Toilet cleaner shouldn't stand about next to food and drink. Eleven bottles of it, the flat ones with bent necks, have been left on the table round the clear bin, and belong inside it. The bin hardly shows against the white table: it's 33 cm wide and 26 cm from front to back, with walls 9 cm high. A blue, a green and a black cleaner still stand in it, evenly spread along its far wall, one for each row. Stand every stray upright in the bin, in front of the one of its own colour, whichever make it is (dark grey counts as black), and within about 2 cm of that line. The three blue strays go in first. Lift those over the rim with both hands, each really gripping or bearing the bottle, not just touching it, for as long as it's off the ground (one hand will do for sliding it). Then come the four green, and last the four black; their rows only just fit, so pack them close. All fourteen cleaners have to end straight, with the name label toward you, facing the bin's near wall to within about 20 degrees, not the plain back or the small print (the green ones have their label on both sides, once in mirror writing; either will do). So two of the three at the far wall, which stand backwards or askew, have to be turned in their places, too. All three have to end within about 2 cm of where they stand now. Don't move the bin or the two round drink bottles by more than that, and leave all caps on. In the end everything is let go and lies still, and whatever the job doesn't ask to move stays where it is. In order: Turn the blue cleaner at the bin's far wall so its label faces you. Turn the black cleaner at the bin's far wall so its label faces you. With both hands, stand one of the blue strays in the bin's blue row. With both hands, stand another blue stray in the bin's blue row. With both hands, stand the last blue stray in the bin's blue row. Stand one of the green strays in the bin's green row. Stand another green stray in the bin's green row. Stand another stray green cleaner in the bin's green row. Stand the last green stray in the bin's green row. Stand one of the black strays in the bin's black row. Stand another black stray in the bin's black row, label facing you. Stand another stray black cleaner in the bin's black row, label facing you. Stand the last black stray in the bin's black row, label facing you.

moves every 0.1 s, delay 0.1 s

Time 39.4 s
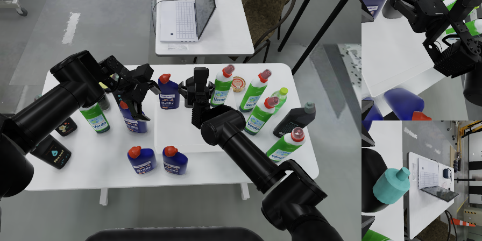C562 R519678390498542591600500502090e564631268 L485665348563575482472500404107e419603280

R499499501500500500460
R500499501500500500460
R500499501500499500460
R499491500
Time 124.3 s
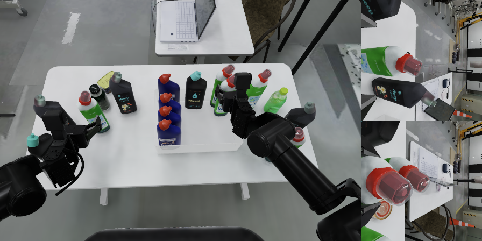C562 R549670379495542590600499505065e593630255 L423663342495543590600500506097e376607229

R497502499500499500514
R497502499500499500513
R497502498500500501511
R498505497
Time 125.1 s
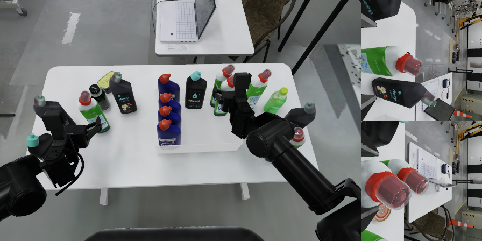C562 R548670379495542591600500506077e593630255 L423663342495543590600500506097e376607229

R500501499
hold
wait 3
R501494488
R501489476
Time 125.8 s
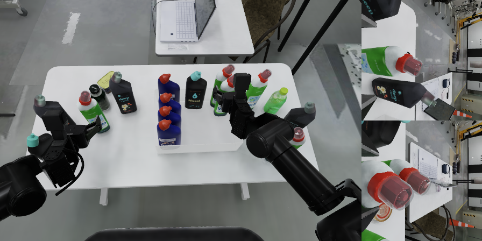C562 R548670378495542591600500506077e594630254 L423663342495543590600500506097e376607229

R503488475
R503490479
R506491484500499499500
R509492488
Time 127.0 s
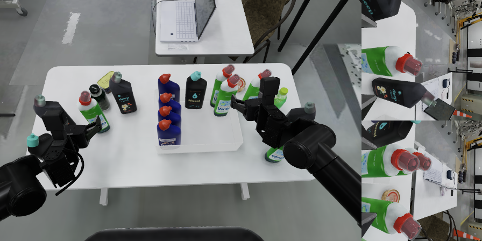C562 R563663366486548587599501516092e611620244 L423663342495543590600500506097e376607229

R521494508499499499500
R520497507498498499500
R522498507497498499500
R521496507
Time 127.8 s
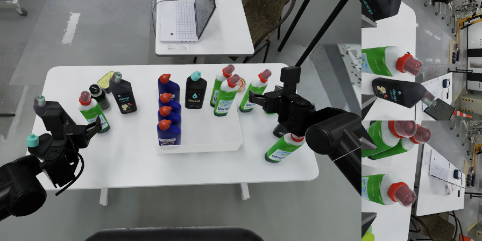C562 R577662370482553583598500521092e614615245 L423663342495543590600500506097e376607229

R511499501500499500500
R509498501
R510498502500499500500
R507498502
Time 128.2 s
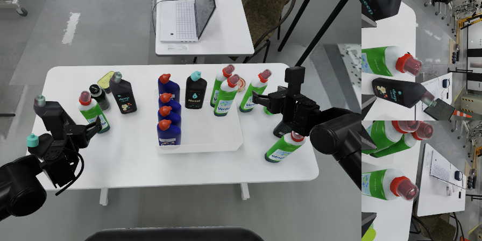C562 R580663370480554582597500523092e615614245 L423663342495543590600500506097e376607229

R505497502
R502497501
R501497501
R501497502
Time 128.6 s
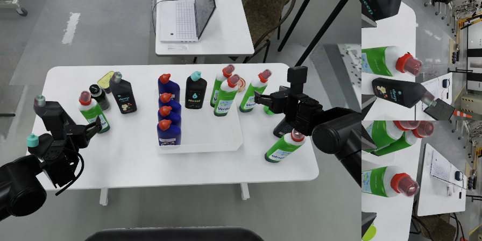C562 R581663370480554582597500524092e616613245 L423663342495543590600500506097e376607229

R500498502
R500498501
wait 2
R498506510
R496513520
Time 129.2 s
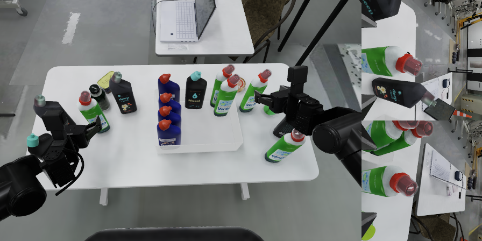C562 R581662371480554582597500524092e615614246 L423663342495543590600500506097e376607229

R491518526
R489518529
R490515525
R492512520
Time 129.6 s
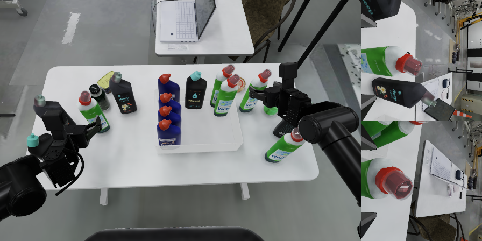C562 R579669381480554582597500524092e607617253 L423663342495543590600500506097e376607229

R495506511500500500460
R497501504500500500460
R499500500500500500460
R500501499499500500460
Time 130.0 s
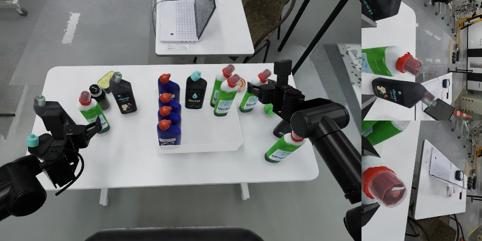C562 R578671385480554582597500524065e603619257 L423663342495543590600500506097e376607229

R500501500499500500460
R500501500500500500460
R500494500
R500488499
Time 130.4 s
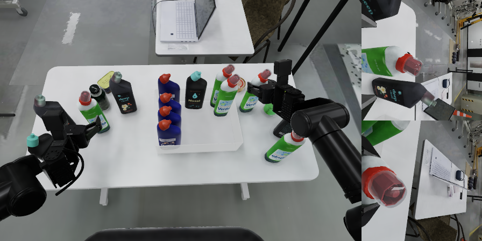C562 R578671384480554582597500524065e603618258 L423663342495543590600500506097e376607229

R500475500
R501462503
R502449506
R502444507
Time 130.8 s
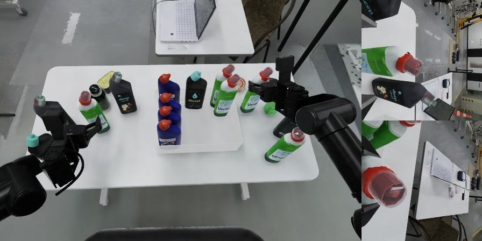C562 R577665383480557580597501524065e606616257 L423663342495543590600500506097e376607229

R502449506
R502454506
R502471505
R501482505e499500502
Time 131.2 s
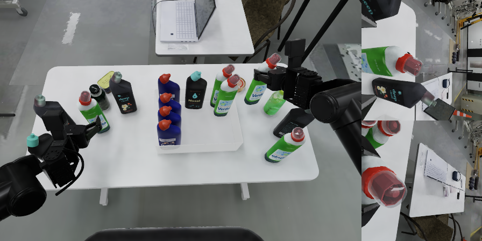C562 R578650383480556580597500524065e609611258 L423663342495543590600500506097e376607229

R500490503
R498492502
R498494502
R499493503
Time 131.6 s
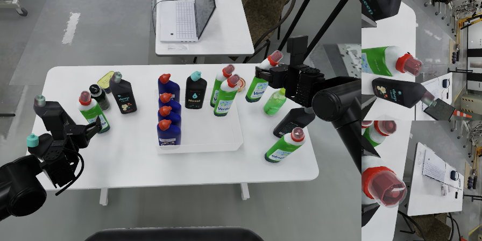C562 R578648384481555581597500524065e609611258 L423663342495543590600500506097e376607229

R500493503
R500495502
R500497501
R500498501
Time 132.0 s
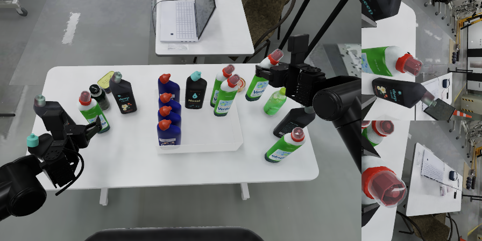C562 R578647384480554581597500524065e608611258 L423663342495543590600500506097e376607229

hold
hold
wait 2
R498497492500503500490
R497494485500505500490
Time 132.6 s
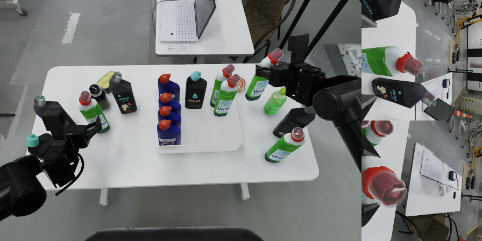C562 R578646384481554582597500522065e609611257 L423663342495543590600500506097e376607229

R488494475499505500490
R483496470499506499490
R483498475499504499490
R480501478499503500490
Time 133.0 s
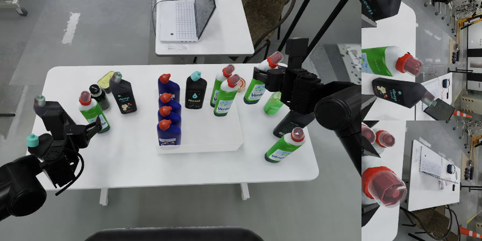C562 R573642376488554584599500514065e611613253 L423663342495543590600500506097e376607229

R476500477499503500490
R475500480499501500490
R479502485
R484502488500501500490
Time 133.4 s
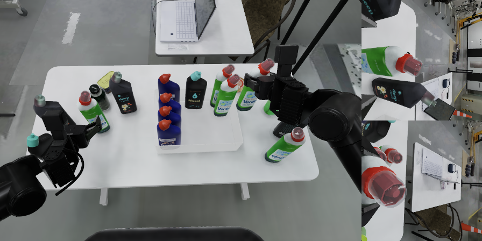C562 R565641368492554584600500510065e611616250 L423663342495543590600500506097e376607229

R480502487
R478503487
R473507485499501500490
R469512483e485520498
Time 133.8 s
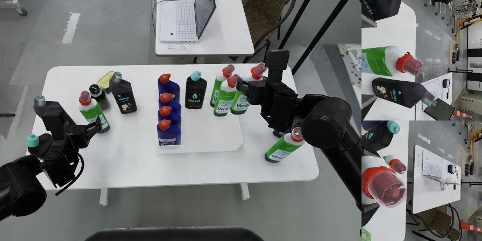C562 R558641363494554584600499508065e609619249 L423663342495543590600500506097e376607229

R474513487
R482519492499500501490
R489525497
R489531497
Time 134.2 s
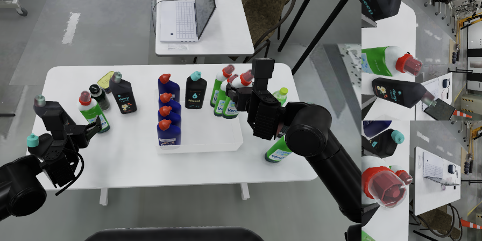C562 R551645360495553585600500506065e605625249 L423663342495543590600500506097e376607229

R495530499498500500490
R500527503
R499528504
R498529506
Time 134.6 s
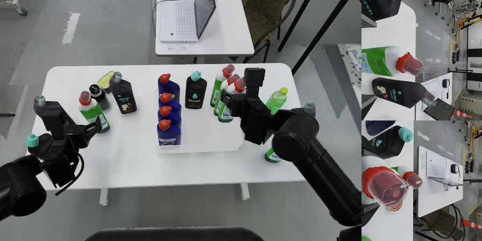C562 R549655362495553584600500506065e602628248 L423663342495543590600500506097e376607229

R498528507
R497524505
R497518504
R497514503
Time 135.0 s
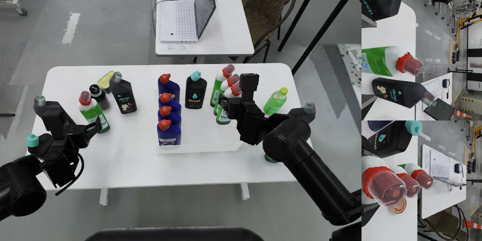C562 R549664365495554584600500505065e599630248 L423663342495543590600500506097e376607229

R497512502
R497509501
R498508500
R498509500
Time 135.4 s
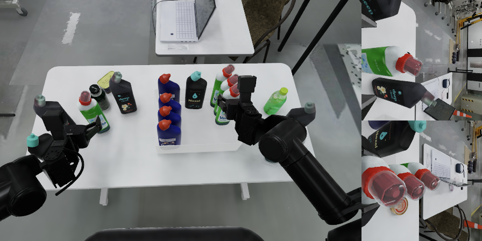C562 R549667366495554584600500505065e598631249 L423663342495543590600500506097e376607229

R498510500
R497511499
R497509498
R498506498
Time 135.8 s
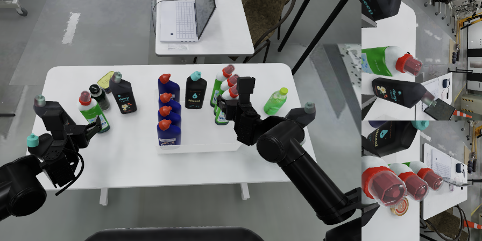C562 R549670367495554584600500505065e597631249 L423663342495543590600500506097e376607229

R498505497
R498504497499500500514
R498504497499500500513
R498504498499500500511
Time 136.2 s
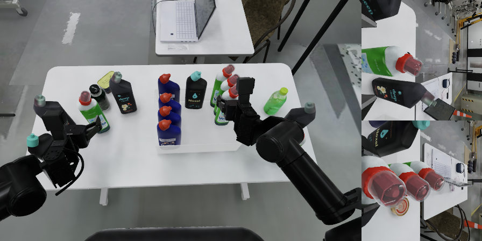C562 R549670367495554584600500505070e597632249 L423663342495543590600500506097e376607229

R499506497
R500505497
R500504498
R500503498
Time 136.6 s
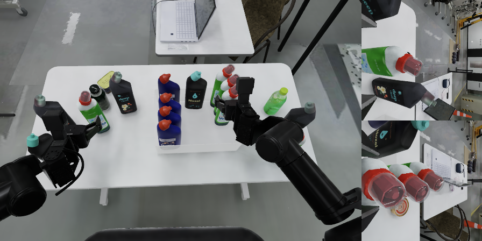C562 R549670367495554584600500505077e597632249 L423663342495543590600500506097e376607229

R500503498
R500502499
hold
hold
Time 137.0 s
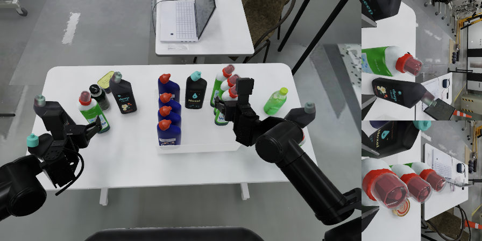C562 R549671366495554584600500505077e597632248 L423663342495543590600500506097e376607229

hold
R500493489
R501485477
R502483477
R503486480
R503490480
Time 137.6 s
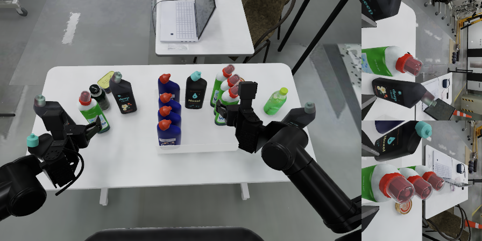C562 R549666359495555584600500505077e601631244 L423663342495543590600500506097e376607229

R505492480502500499500
R506496482502501499500
R506498483
R508498478501502500500
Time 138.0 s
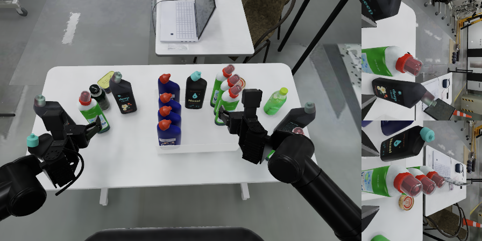C562 R550664351496553584600500505077e606630238 L423663342495543590600500506097e376607229

R511497472502503500500
R515499467502502500500
R518499466501502500500
R520499466501503499500
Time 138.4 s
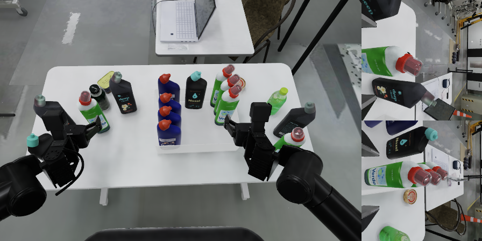C562 R555662340499551586600500501077e612627228 L423663342495543590600500506097e376607229

R522498468501503499516e517482469
R524499470500502499516e518478470
R521499475500502500512
R517500480
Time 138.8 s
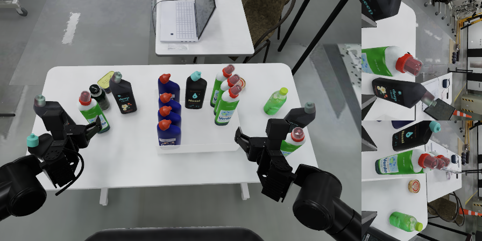C562 R564661329503549587600500497091e619619217 L423663342495543590600500506097e376607229

R516500483499501499500
R517499484499502499500
R517499485
R524500483499502500500
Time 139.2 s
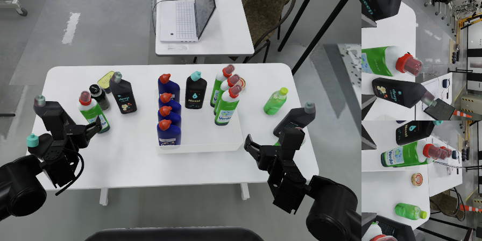C562 R571660323505550587600500494093e624610212 L423663342495543590600500506097e376607229

R530501481498503499500
R526503481497503499500
R523506483497502499500
R523506486498503500500
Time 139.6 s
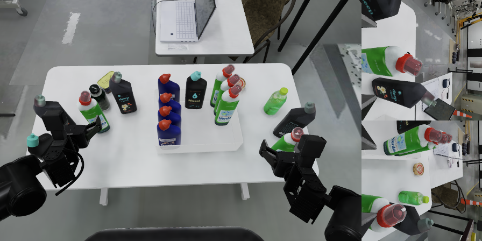C562 R582659317509551586599500490093e628598208 L423663342495543590600500506097e376607229

R523506489498504500500
R519504492498503500500
R515502495
R513501496499502501500
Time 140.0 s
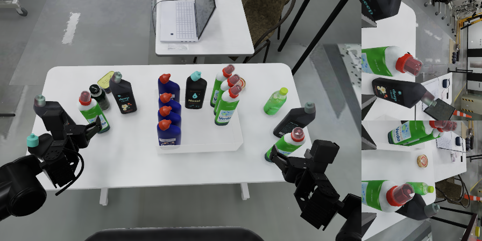C562 R589661314511553584599500487093e628597201 L423663342495543590600500506097e376607229

R511501498
R509500499500502500500
R508501499
R508501500
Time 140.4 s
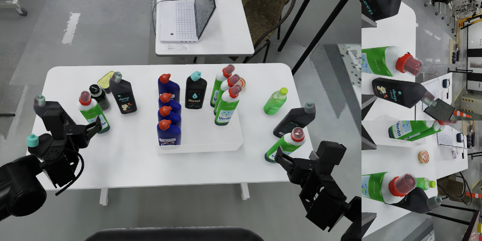C562 R593662313513554583599500484093e627597198 L423663342495543590600500506097e376607229

R509500500500501500500
R507499500
R504499500
hold
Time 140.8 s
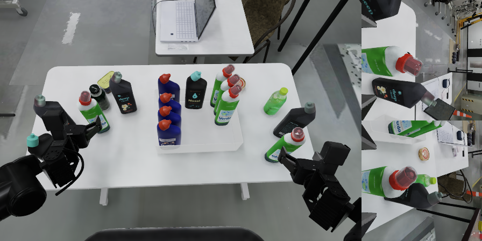C562 R596662312514554583599500483093e627597197 L423663342495543590600500506097e376607229

hold
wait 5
R501507510
R503513519
R504515527
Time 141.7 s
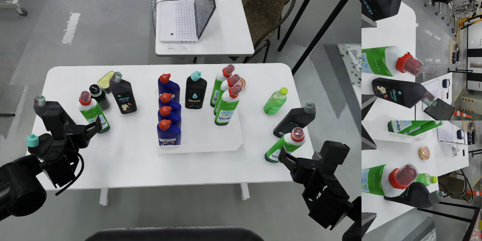C562 R597664314514555583599501483093e627597200 L423663342495543590600500506097e376607229

R504515532500500499500
R504511529
R504504526
R501499516502500500460
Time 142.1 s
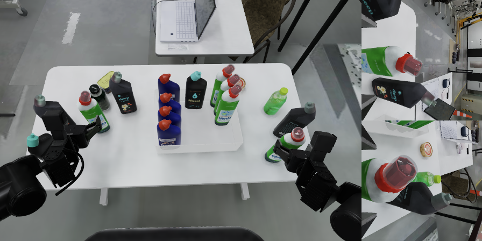C562 R598672324515556582599499483093e628599212 L423663342495543590600500506097e376607229

R500497507502501500460
R499497503501500500460
R499500500500500500460
R499500500500500500460
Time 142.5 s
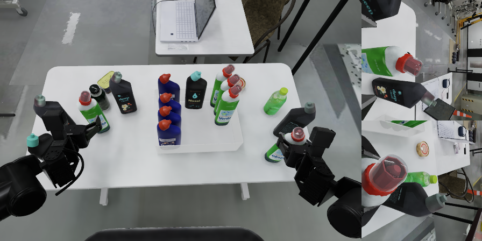C562 R599671327515554583598500482065e627602213 L423663342495543590600500506097e376607229

R499500500500500500460
R499493500
R499487500
R500474501
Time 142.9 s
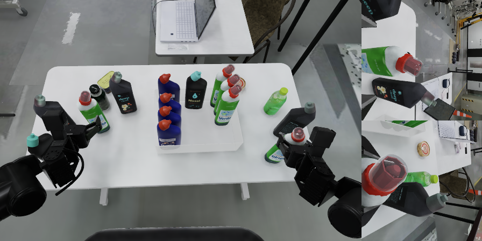C562 R598671326515556582598500482065e628600213 L423663342495543590600500506097e376607229

R500463504
R498458503
R498459499
R501461499
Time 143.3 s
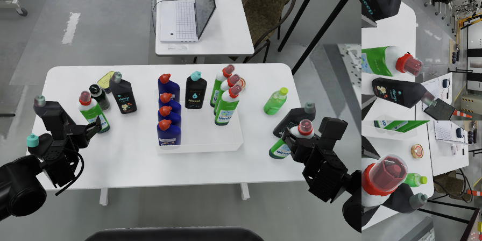C562 R598658326515556582599499483065e630593212 L423663342495543590600500506097e376607229

R502462502
R501476503
R501488503
R500495502
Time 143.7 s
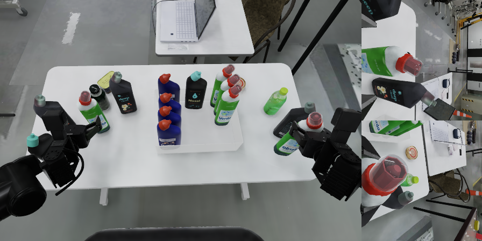C562 R598648326515555582598499483065e629595207 L423663342495543590600500506097e376607229

R500495502
R500494503
R500494503
R500495502
R500496502
R500498501
